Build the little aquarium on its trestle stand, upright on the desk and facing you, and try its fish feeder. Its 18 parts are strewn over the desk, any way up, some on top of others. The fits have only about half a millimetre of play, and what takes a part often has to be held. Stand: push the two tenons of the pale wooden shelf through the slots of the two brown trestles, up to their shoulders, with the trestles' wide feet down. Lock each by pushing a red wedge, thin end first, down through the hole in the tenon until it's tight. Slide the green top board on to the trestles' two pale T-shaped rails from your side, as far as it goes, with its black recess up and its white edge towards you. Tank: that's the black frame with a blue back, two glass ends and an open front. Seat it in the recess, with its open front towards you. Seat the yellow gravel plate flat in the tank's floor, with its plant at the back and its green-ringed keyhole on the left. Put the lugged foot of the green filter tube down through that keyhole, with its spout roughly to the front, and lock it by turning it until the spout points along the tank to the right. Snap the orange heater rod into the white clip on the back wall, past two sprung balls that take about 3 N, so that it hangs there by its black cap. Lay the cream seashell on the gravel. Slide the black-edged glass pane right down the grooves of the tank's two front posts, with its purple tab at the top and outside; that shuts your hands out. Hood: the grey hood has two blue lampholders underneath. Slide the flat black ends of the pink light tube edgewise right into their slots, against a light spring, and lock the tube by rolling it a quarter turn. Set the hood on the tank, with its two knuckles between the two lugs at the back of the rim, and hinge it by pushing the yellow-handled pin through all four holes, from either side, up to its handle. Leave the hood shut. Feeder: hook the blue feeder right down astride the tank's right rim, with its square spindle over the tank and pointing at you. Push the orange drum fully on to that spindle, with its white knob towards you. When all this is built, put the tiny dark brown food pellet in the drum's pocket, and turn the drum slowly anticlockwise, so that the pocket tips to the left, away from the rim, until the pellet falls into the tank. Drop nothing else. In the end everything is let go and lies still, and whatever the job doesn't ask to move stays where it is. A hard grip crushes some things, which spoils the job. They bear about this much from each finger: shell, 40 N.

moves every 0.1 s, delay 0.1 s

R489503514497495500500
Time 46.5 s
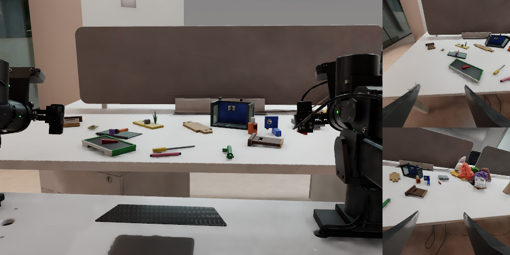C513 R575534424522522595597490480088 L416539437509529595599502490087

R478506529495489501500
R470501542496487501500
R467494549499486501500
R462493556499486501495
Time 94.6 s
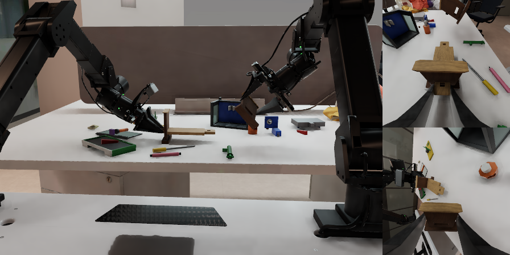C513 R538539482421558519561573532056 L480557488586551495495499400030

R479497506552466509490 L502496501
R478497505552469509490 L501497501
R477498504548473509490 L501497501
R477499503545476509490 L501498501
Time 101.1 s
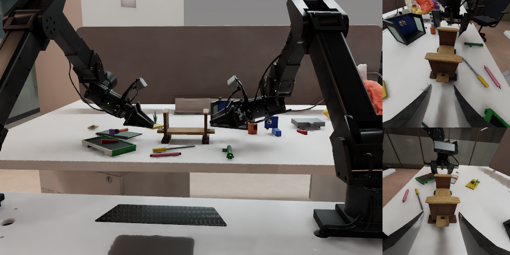C513 R517547483404526511512501599067 L470551488586551502508490401041

R513467480501518497500 L466482489459465506500
R513463478501521499500 L469485488456462506500
R511464479501522502500 L473488486455461505494
R510466481502522504500 L475489486455460504494
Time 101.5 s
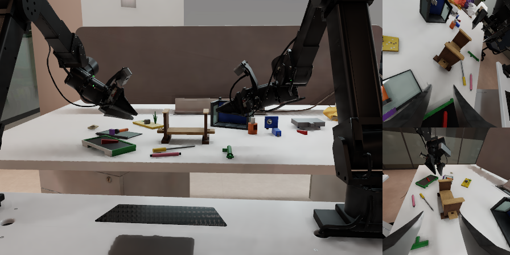C513 R521534472410528533534501594067 L458545483579561510550447432039

R508471484502519507500 L477490486456458504491
R507472487502516508500 L477491486457457503494
R505477490502513508500 L478492485458455502493
R505481493502511507500 L478493485459454502500
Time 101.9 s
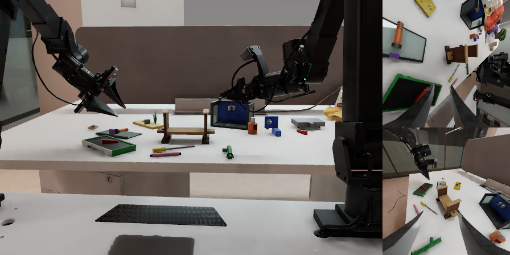C513 R524525465416520551552503585067 L450541478570570514571429500029

R504486496502508505500 L478494485460453502500
R503488497502506504500 L479494485462452502500
R503490497502505504500 L480497485463451501500
R503490497502505504500 L481498486464450501500
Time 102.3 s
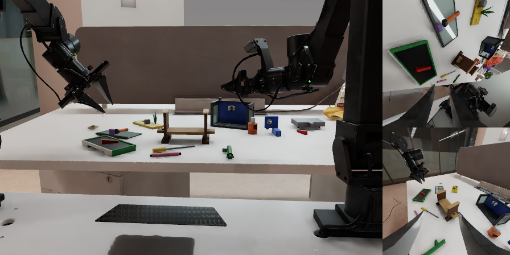C513 R525521462419514556558506582067 L443539472560579516551447567027

R502492499502504503500 L482503487466450501500
R501495501501503501500 L483506487468449501500
R501498502 L487513488472452501500
R501499502 L491518490475455501500
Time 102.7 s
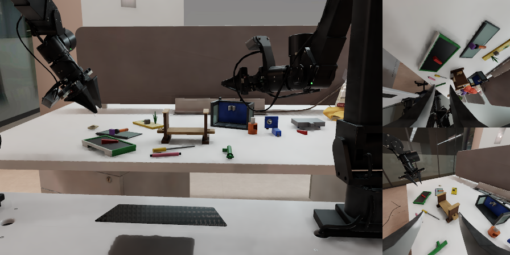C513 R525520461419512558559506581067 L438540467550585516506478597027

R501499503 L499527496481466502500
R501499503 L505532501487476502500
R501499502 L507529503493488502500
L505523504497495502500
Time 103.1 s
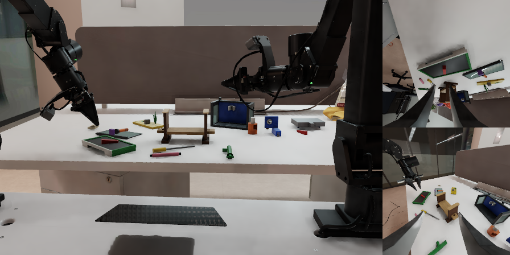C513 R525520462420512559560506580067 L439550464543589514468501595027

L503514504
L501511503
L500508502
L499507501
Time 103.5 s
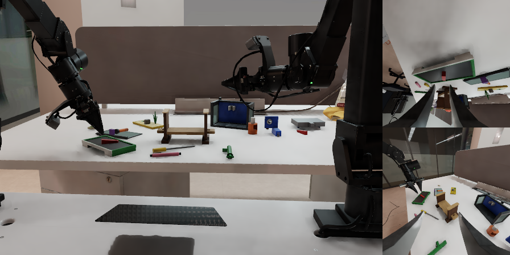C513 R525520462420512559560506580067 L441554465543589514467501594027

L499505500
L498503500
L498503500
L498503500
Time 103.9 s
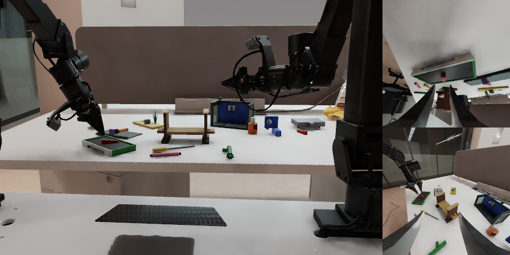C513 R525520462420512559560506580067 L441554465543589514467501594027

L497503500
L498502500
hold
hold
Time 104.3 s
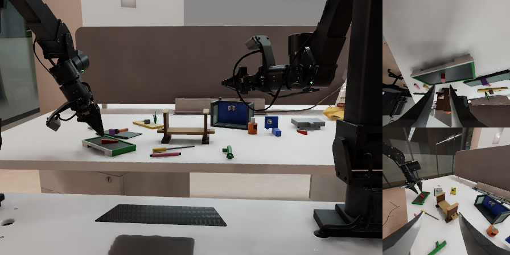C513 R525520462420512559560506580067 L441555465542590514467501594027

hold
hold
L501504500500501500500
L502507501
L503508501
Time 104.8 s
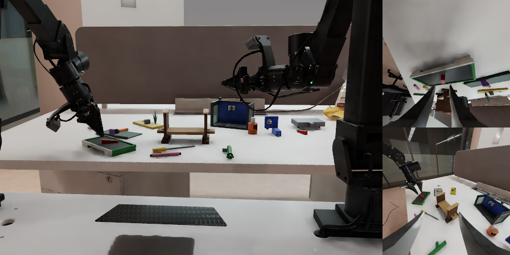C513 R525520462420512559560506580067 L441556465542590513467501594027

L504507502
L503505502
L503505502
L503506501
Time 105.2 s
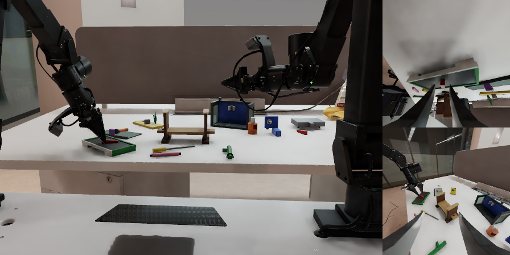C513 R525520462420512559560506580067 L442559466542590514467501595027

L503505501
L502503501
L501502501
L501501501501501500472
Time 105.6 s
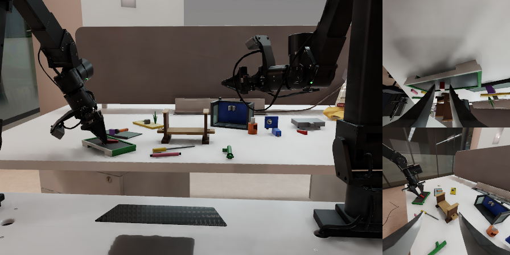C513 R525520462420512559560506580067 L442560466542590514467501595027

L501500500500501500472
L500499500500500500486
L500500500500500500493
L500500500500501500493
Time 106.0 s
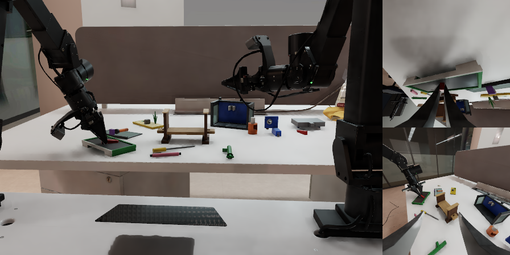C513 R525520462420512559560506580067 L443561466542590514467501595008

L500499500500500500493
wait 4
L500491500
L500483500
L501474501502502500493
L501470501503504500493
L503468504510520499493
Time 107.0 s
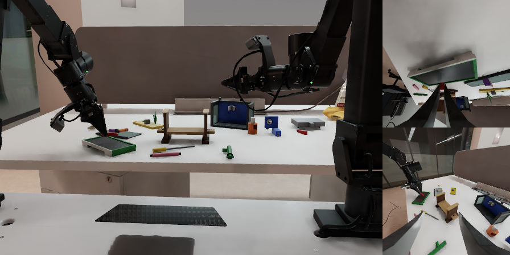C513 R525520462420512559560506580067 L443553467542590514469500595008

L505468507517534498493
L509473510525546497493
L509480511529550497493
L510488512533552497493
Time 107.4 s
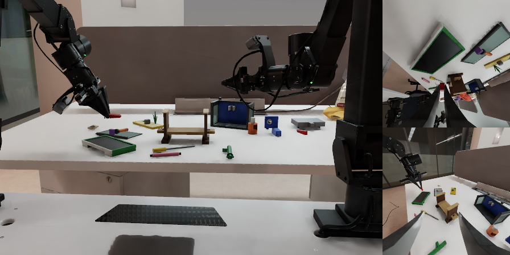C513 R525520462420512559560506580067 L445543471552584514517474595008

L510490512535551497493
L509491513538550497493
L509491514541549497493
L510492515543547497493
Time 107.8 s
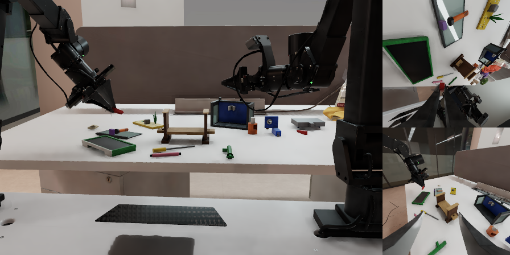C513 R525520462420512559560506580067 L448541476564576513562440550008

L511492516545546497492
L512493516546544496492
L512494515547543496492
L515495515549542495492
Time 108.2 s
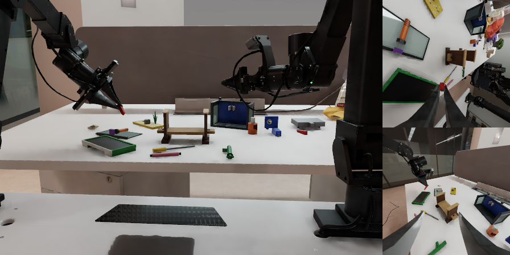C513 R525520462420512559560506580067 L452539481573567513569429486008

L517495514550541495492
L522497514551540494492
L526499513551539493492
L534503510546536492492
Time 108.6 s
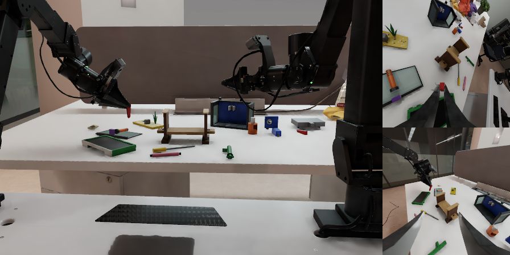C513 R525520462420512559560506580067 L459540487583555510537459416008

L538505508542533492492
L538507504531525493492
L536508502521519493492
L528506501512512495492
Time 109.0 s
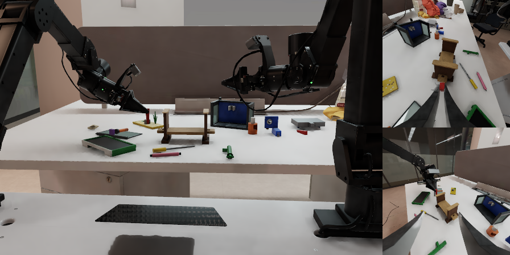C513 R525520462420512559560506580067 L473544488588547500504494400008

L522504500507508496492
L515500501504505496492
L511499501502503497492
L507498500501502497492
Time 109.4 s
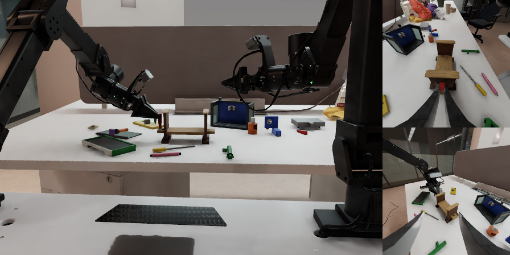C513 R525520462420512559560506580067 L479547488589546496497498400008

L506497500501502497492
L504496501501502497492
L503496500501501497492
L502496499501501497492
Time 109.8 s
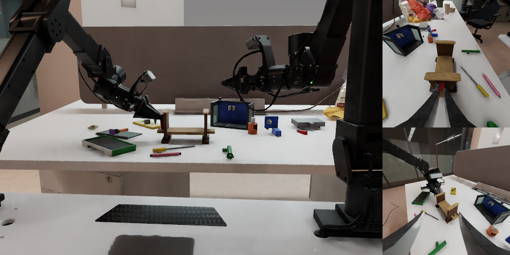C513 R525520462420512559560506580067 L480547488589546496496499400008

L502496499
L501496500
L501496500
L501496500
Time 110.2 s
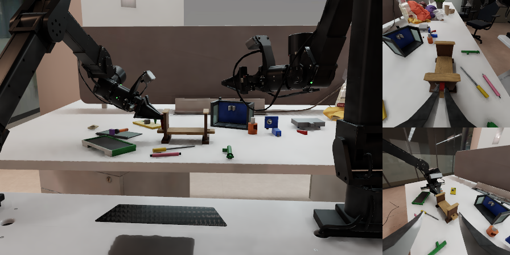C513 R525520462420512559560506580067 L480547488589545495496499400008

L501497500
L500498500
hold
hold
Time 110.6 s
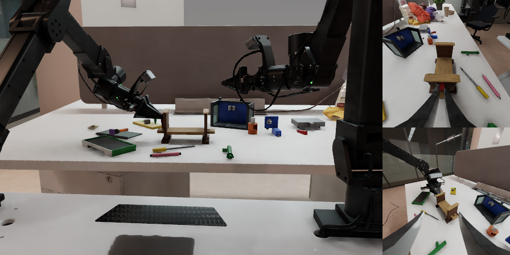C513 R525520462420512559560506580067 L480547488590544495495499400008

L501498500
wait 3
L501501500
L501503500
L501504500
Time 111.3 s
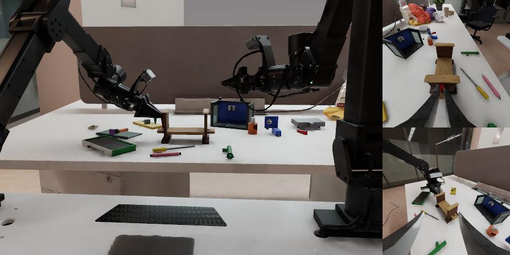C513 R525520462420512559560506580067 L480546488590544496495500400008

L500504500
L500505500
L500506500
L500509500
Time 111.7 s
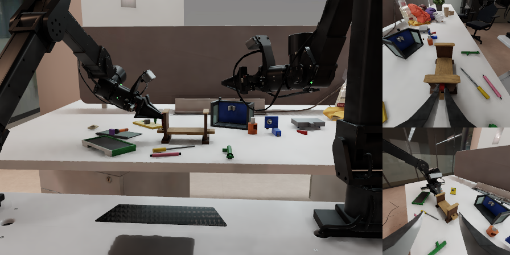C513 R525520462420512559560506580067 L480547488590544496495501400008

L500512500
L500514500
L500514500
L500511501
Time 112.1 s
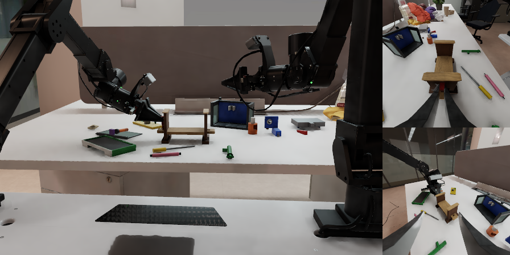C513 R525520462420512559560506580067 L480550488590544496495501400008

L500511501
L500512500
L500511500
L499509500
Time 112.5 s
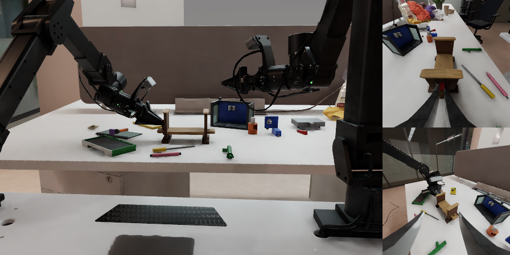C513 R525520462420512559560506580067 L481551488590543496495501400008

L499508500
L499508500
L499508500
L499508500
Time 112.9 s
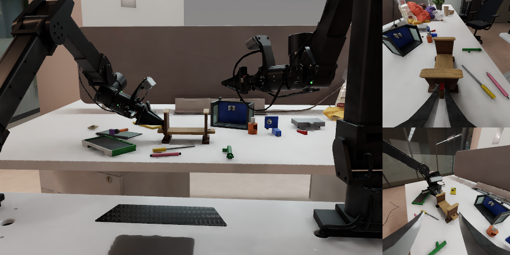C513 R525520462420512559560506580067 L481551488590543496495501400008

L499508500
L499507500
L499507500
L499507500
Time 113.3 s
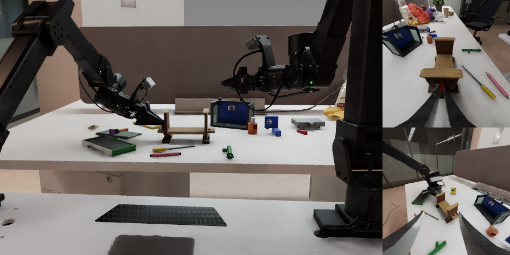C513 R525520462420512559560506580067 L481551488591541495495501400008

L499506500
L499506500
L499506500
L499506500
L499506500
L499506500
L499506500
L499506500
L499506500
L499506500
L499504500500500502492
L500501500500500501492
L500501500500500501514
L500501500500500501505
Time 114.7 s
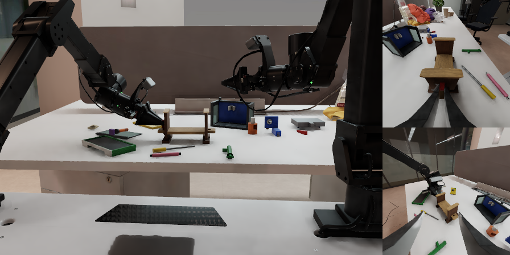C513 R525520462420512559560506580067 L481552488591542495494500400010

hold
L501489499501501496500
L501489499501501496500
L501489499501501496500
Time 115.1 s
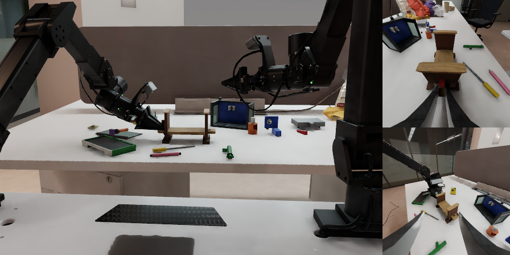C513 R525520462420512559560506580067 L481555488589545495495499400013

L501490500501501497500
L493485501501499496500
L486480502501497496500
R508503504489505506500 L481476499502494497500
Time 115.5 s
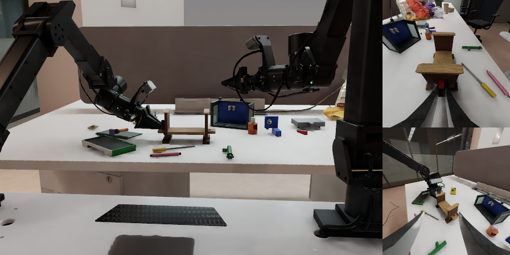C513 R525520462420512559560506580067 L480553488590544496496499400013

R517506509477511511500 L480475496502490498500
R523509513469515516500 L482463487504482497538
R525511513467517517500 L482454481506475496538
R528514514462520522495 L485448481508473490534
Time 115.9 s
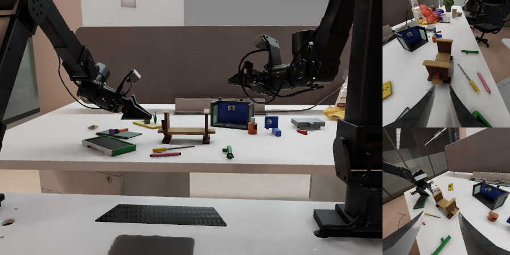C513 R532522466428519567568539562067 L470541480590542515516501401045

R532515516458524525495 L487450484508474486515
R534517518456527528483 L489457487506478484506
R535518517456528529485 L491460489506482484500
R535521517458530530477 L494470494505488487500
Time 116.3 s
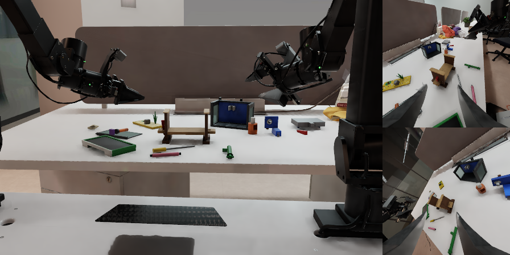C513 R545526473442534574560579510050 L465527472587525542543503410059

R535521516459532530484 L497478497504492490500
R535521516460534530484 L498484498503494492500
R535520516462535530491 L498485497503495492500
R535522516463537530495 L498487500503496495500
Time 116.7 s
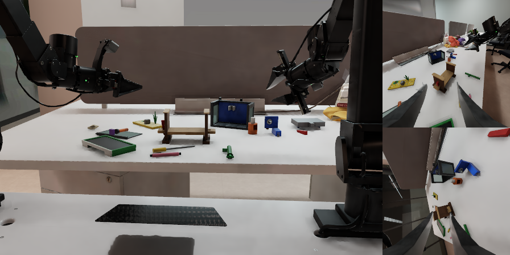C513 R558532480458552574520585451028 L464522470586515549550500413059

R535522515464538529500 L499491502502498497500
R535523515466540528500 L499494503
R535523515467542527500 L500496503
R535525515468543526500 L500496502
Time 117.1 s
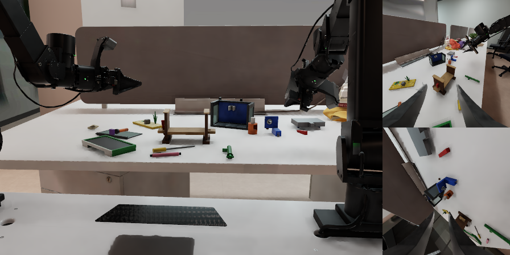C513 R571539488472569566463556426028 L464520470585514550551499414059

R535526515469544525500 L500496502
R532527513472542522500 L500497502
R529527511474540519500 L499499502
R523526510479534514500
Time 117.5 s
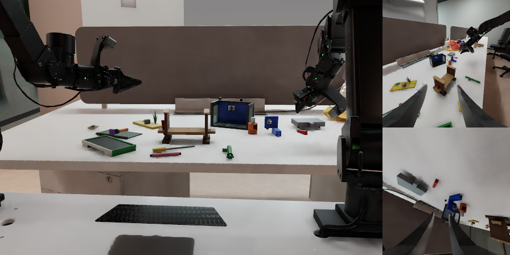C513 R583546495483583553418518446028 L464519470585512551551500414059

R518526509482529511500
R510524506487519508500
R505522503491511505500
R502516501495505503500
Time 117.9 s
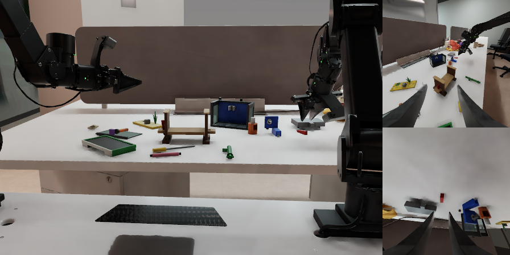C513 R587554500487589543406502467028 L464519470585512551551500414059

R501511500497502501500
R500507499
R499506499
R499505498
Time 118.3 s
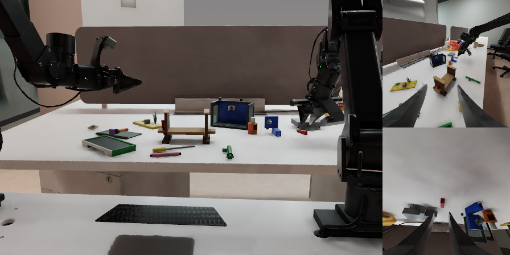C513 R587557500487590542405501469028 L464519470585512551551500414059

R500504498
R500503498
R500503497
R500503497
R500503497
R500503498
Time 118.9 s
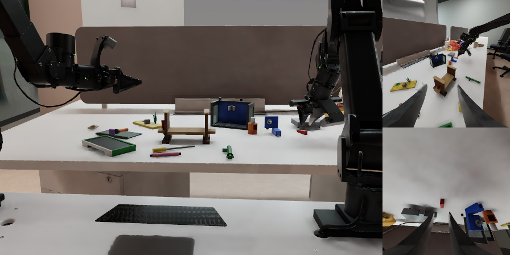C513 R587557500487590542405501469028 L464519470585512551551500414059

R500502498
hold
hold
hold
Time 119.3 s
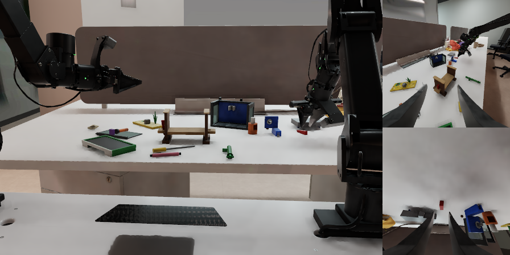C513 R587558500487590541405500469028 L464519470585512551551500414059

hold
R501503500
R501507501
R501508503
R500509504
R499507503
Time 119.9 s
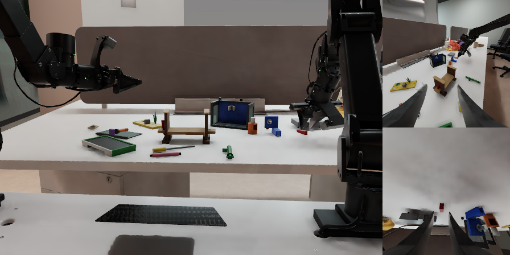C513 R587560500487590541405500469028 L464519470585512551551500414059

R499506504
R498507504
R498506504
R499503504
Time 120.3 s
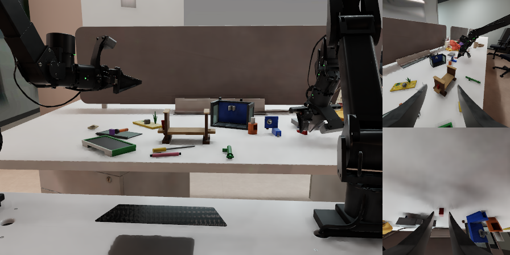C513 R587562501487590541405500469028 L464519470585512551551500414059

R499501504
R499500503501500500472
R499500503501500500472
R499500502501500500485
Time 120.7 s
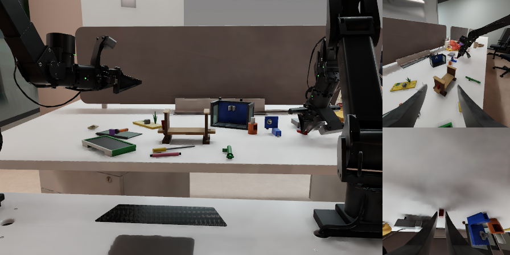C513 R587563501487590541405500469008 L464519470585512551551500414059

R499500502500500500492
R499500501500500500492
R500500500500500500492
hold
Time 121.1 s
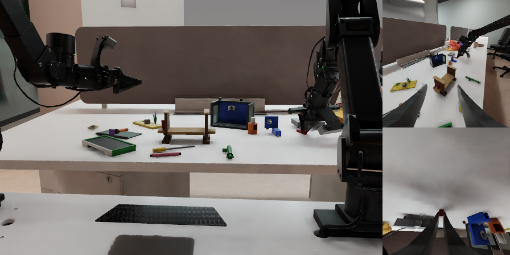C513 R587563502487590541405500469008 L464519470585512551551500414059

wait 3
R500491500
R499482501
R498473500501499500492
R497468500501497500492
